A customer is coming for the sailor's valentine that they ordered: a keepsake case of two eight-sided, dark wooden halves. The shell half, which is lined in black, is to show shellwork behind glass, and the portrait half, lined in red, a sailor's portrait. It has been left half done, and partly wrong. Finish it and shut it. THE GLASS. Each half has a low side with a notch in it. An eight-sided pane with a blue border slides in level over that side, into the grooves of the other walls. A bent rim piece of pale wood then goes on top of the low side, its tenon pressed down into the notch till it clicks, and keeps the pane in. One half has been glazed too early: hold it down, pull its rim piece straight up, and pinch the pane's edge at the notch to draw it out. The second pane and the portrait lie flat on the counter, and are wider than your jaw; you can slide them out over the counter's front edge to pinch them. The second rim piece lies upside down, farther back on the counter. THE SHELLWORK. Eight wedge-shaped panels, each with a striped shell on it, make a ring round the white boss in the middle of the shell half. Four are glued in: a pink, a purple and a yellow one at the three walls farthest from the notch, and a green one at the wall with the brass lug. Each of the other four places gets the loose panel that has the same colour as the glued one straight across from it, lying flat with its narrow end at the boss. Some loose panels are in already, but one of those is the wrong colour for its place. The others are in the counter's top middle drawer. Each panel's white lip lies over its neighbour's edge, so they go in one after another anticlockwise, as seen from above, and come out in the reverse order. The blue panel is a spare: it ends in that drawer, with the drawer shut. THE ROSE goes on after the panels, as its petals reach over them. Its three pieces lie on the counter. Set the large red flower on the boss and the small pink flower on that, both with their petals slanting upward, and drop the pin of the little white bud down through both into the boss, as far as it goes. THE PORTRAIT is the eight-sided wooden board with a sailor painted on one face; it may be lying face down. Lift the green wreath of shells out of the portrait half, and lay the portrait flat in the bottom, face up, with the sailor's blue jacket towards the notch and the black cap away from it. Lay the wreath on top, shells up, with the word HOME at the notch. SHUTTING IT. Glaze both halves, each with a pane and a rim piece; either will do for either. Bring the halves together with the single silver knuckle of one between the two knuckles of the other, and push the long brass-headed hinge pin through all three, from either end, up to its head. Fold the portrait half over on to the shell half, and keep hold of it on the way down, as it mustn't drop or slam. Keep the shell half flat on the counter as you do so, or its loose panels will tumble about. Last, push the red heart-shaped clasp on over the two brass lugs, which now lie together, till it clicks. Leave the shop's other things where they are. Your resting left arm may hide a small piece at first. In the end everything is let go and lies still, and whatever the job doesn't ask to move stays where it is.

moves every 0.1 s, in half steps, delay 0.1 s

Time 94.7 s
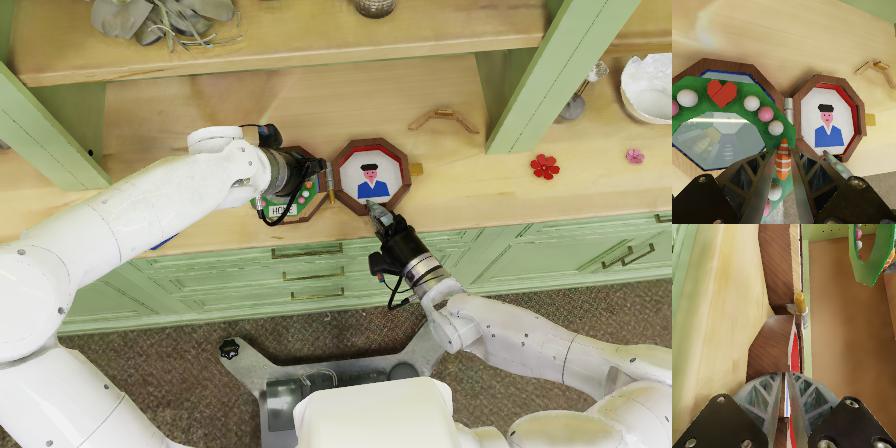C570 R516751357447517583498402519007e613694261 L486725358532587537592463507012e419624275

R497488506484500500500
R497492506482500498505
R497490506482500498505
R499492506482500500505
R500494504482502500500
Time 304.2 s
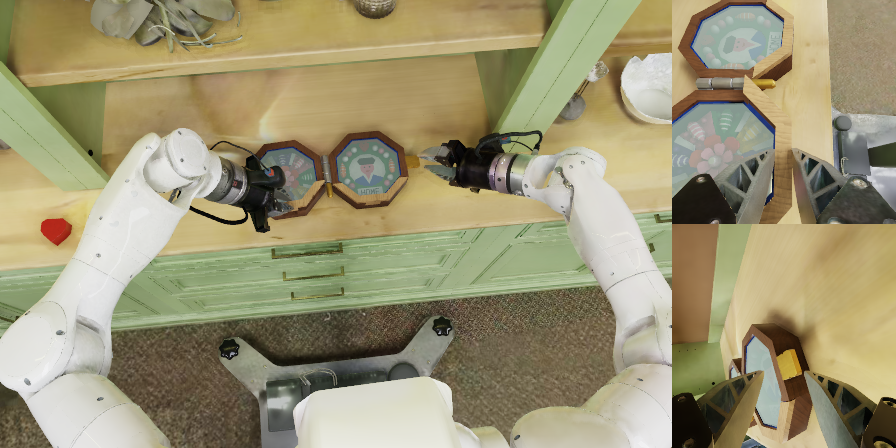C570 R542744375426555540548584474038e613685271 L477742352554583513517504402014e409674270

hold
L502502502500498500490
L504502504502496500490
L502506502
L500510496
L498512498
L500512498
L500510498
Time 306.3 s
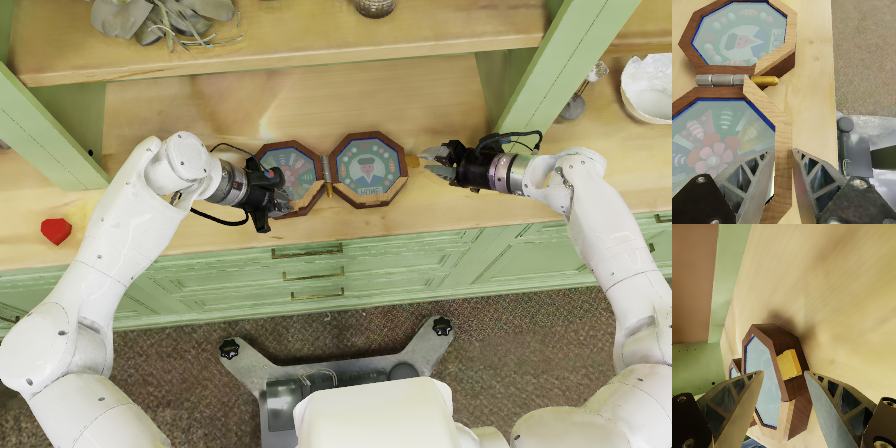C570 R542744375426555540548584474038e613685271 L477744353555583514518504402013e409675270

L494506495497500506490
L500508498496500514490
L506510501498502516490
L508510501498502516490
L506514503499502510490
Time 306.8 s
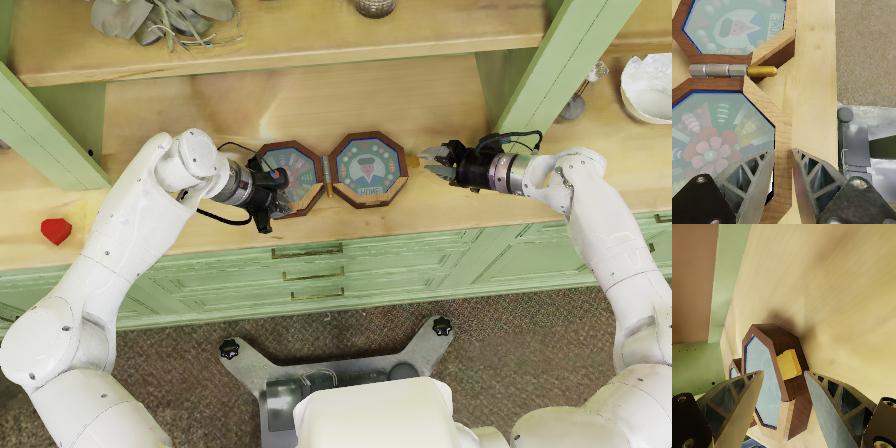C570 R542744375426555540548584474038e613685271 L476746352547587512518504402014e410674272

L504516502
L502518500
L502518500
L500500500
hold
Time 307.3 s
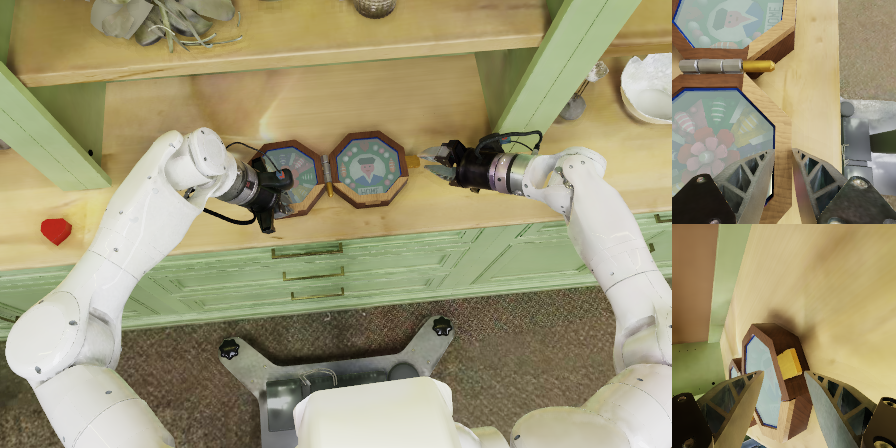C570 R542744375426555540548584474038e613685271 L476747353545589512517504402014e412674273

hold
hold
hold
L500502500500500500514
L500502500500500500505
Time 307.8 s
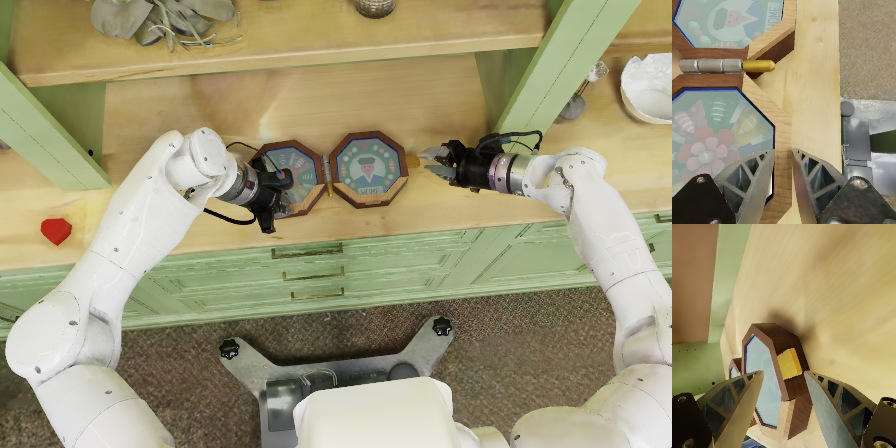C570 R542744375426555540548584474038e613685271 L476747353545589512517504402014e412673273

hold
hold
hold
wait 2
L500496498495500510500
L498490498492500519500
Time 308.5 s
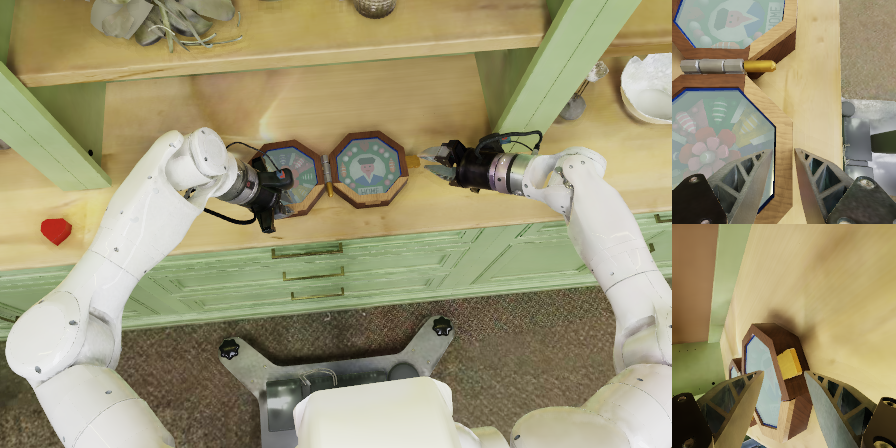C570 R542744375426555540548584474038e613685271 L476747353544589511517504402019e412673274

L500484502491500523500
L502482504494500519500
L505484511496500514500
L500486516499500510500
L498488516499500508500
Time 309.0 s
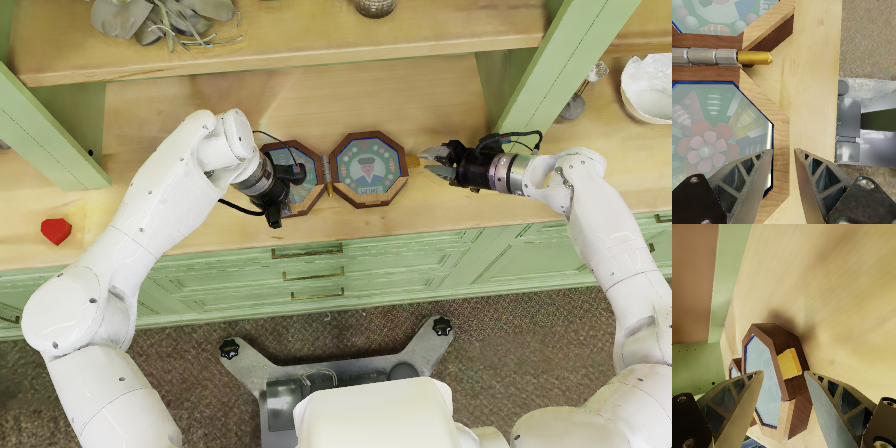C570 R542744375426555540548584474038e613685271 L476746352528596505517500401019e418668281

L500492516e514476516
L500498516e511480511
L496500514
L499504506
L504504504
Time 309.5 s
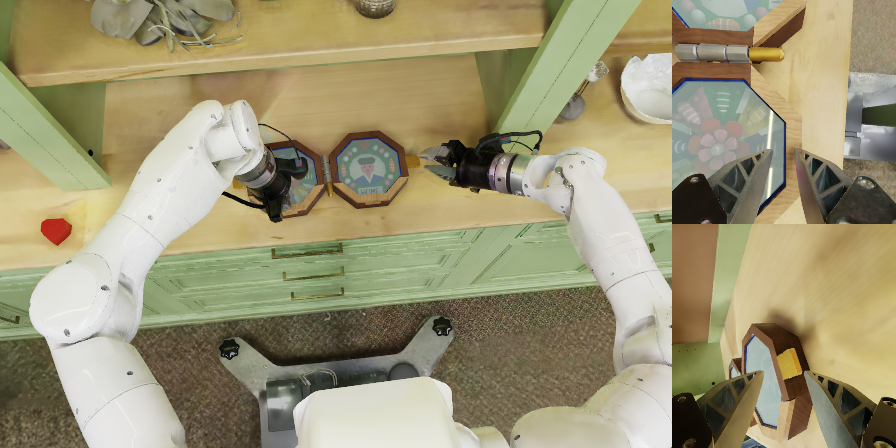C570 R542744375426555540548584474038e613685271 L475746355525597504517500401019e421665283

L504508502
L504508502
L502512502
L502512502
L500500500
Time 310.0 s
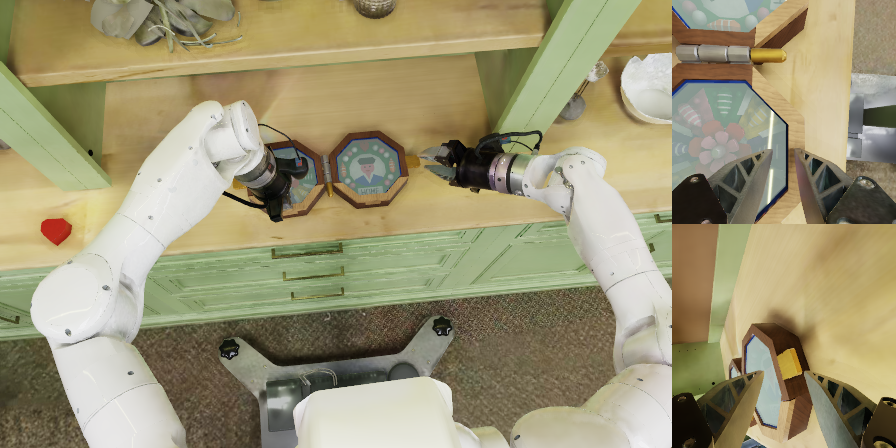C570 R542744375426555540548584474038e613685271 L476747355526596504517500401019e421665283

hold
hold
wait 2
L498472500
L496442500
L467442504502488498500
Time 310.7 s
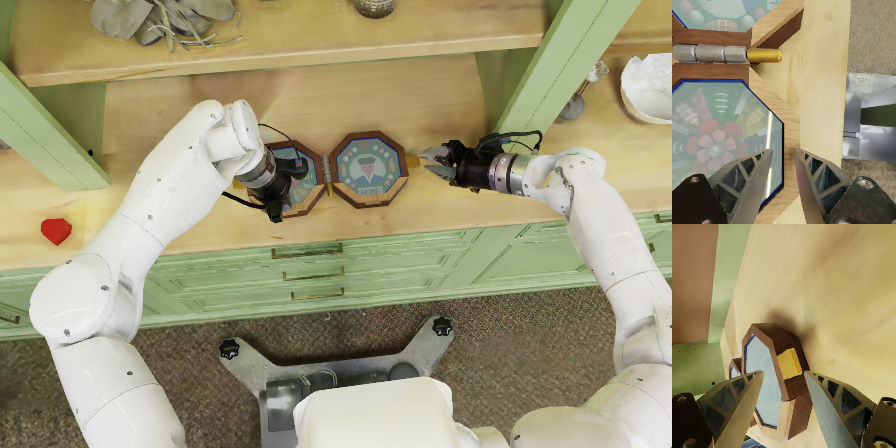C570 R542744375426555540548584474038e613685271 L475744354526597503517499401018e420664283

L441460502502478498500
L452482501502482500500
L456488501502484500506e470482477
L444494496502480498506e465482470
L420496497502474500500
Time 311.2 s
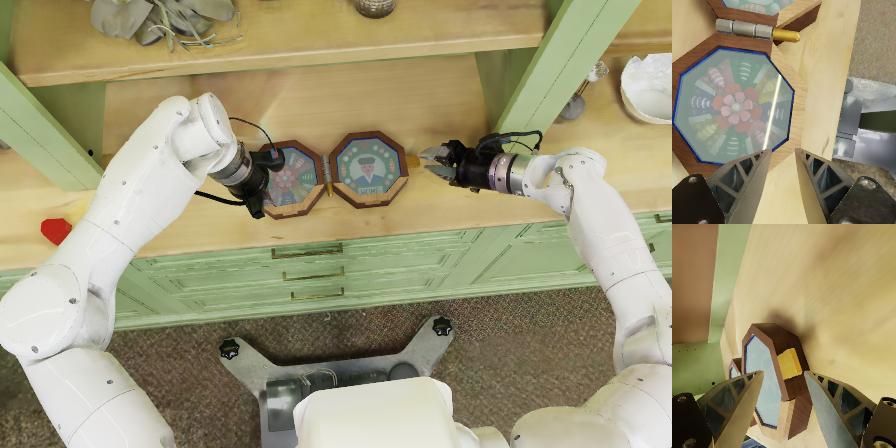C570 R542744375426555540548584474038e613685271 L464738354525597507531499405022e413661278

L450496499502482500500
L454496499502484500513
L444496494500478498513
L426496494500472500508
L454496497502484500500
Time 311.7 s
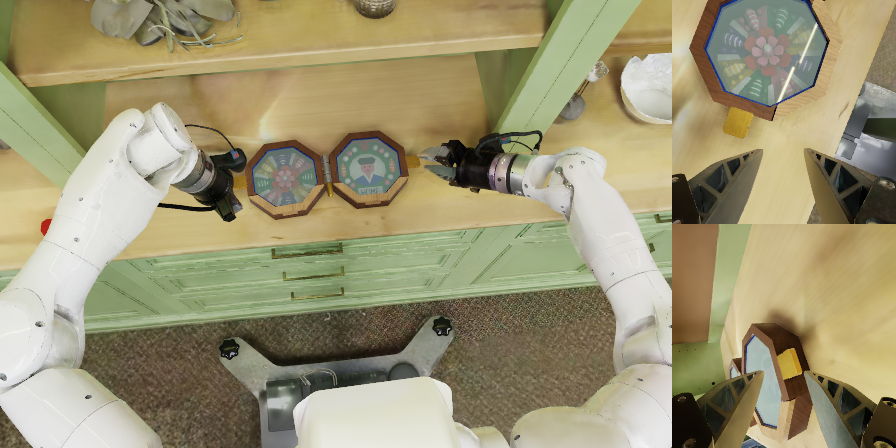C570 R542744375426555540548584474038e613685271 L448739352522597512549499413035e406660271

L456496499502484498514
L442496496502478498514
L424498496502474500508
L454496497500484500500
L456496497500484498511
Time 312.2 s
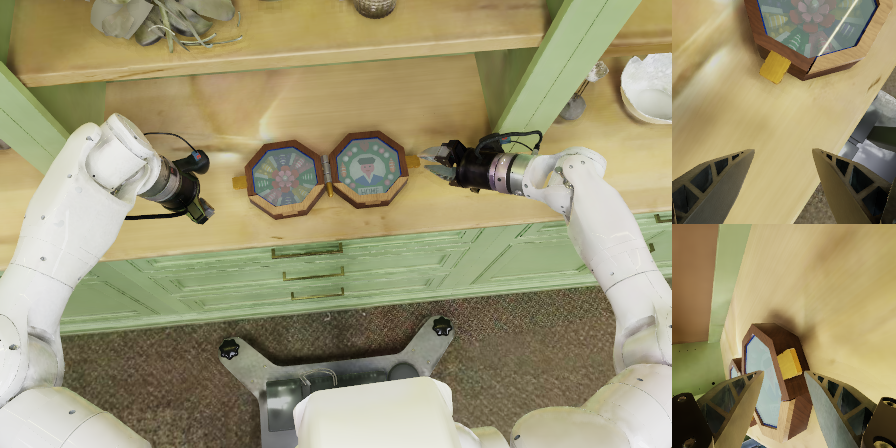C570 R542744375426555540548584474038e613685271 L433739351520597516564500423050e401660263

L440496497502478498511
L420498495502472500506e481488470
L452496497500482500500e490486483
L450494499500482502507
L440494499502478500507
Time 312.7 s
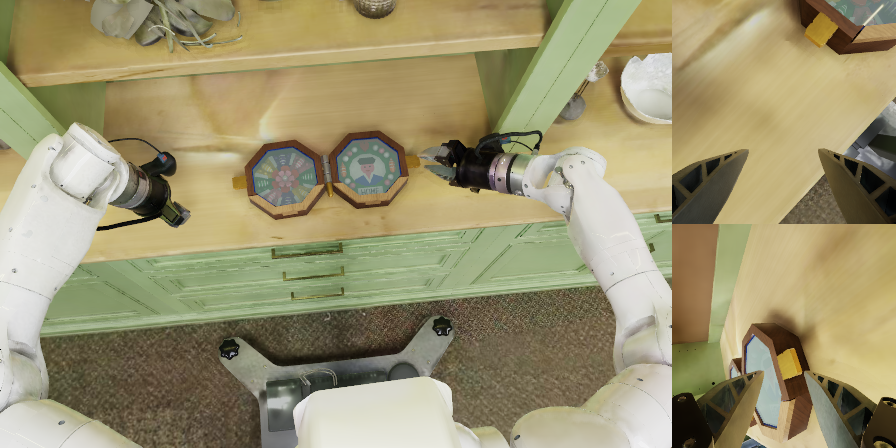C570 R542744375426555540548584474038e613685271 L420740349517597519576499435061e398659259

L422494497502474500500
L450496497502482500500
L452496499502482498500
L442496496502478498500
L422496493502472500500
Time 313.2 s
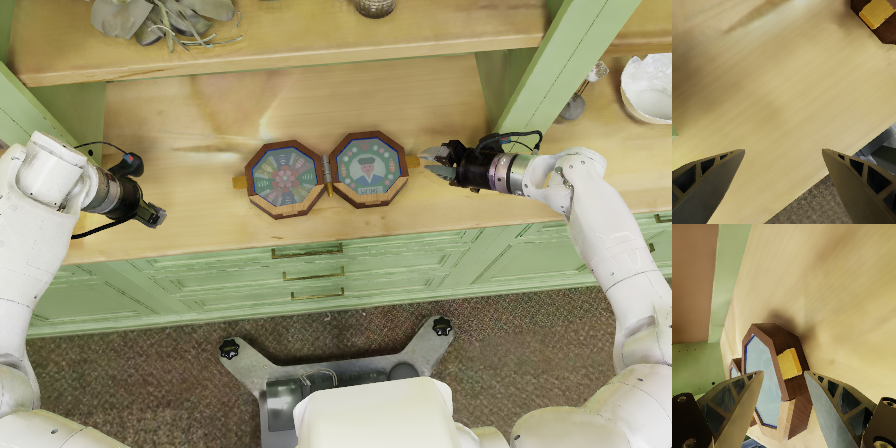C570 R542744375426555540548584474038e613685271 L406740348513597522586499449066e396659255

L452494497500482500500
L452494499500484500500e496488496
L440494499502478500500
L420494495502474502500
L450494497502482500500
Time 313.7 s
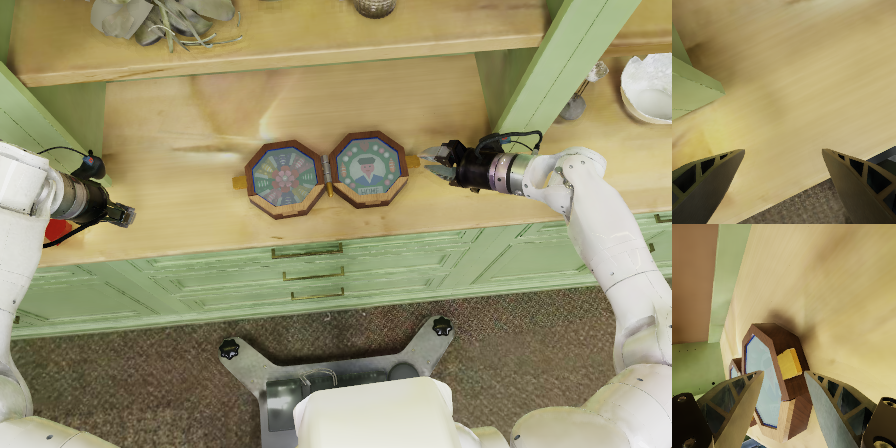C570 R542744375426555540548584474038e613685271 L390740346508597524594500467066e395658252

L452494499502482498500
L440496497500478498500
L424496494500474500500
L454494499502484500500
L454498499502482500500
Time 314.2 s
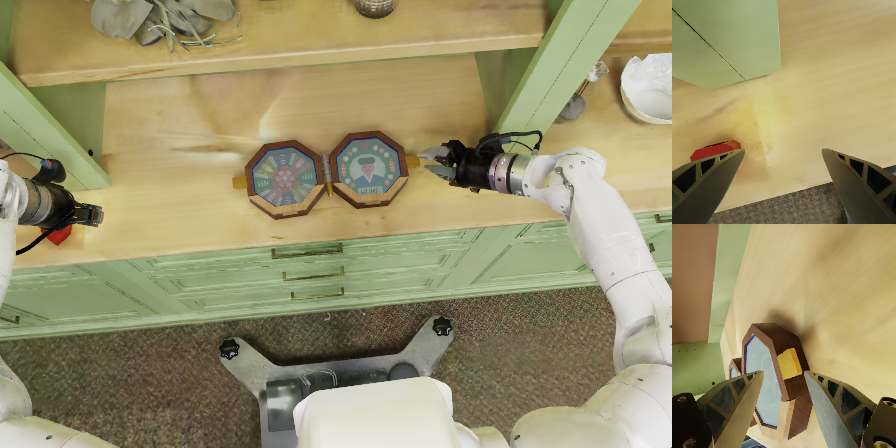C570 R542744375426555540548584474038e613685271 L375740344504597525599500484066e395658253

L444504500502478500500
L438504497502478502500
L460502500502486500500
L470504501500490500500
L474506501500490500500
